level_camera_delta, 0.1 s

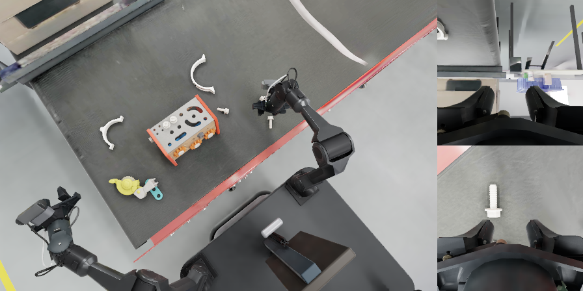R 216 952 376, -9 100 1, -99 -9 -5, 43. L -549 811 17, -56 49 67, -77 0 -64, 38. Camera 1021, 1 97 23, 100 -1 0

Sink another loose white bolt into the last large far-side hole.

R517511495497502492501 L500500500500500500501
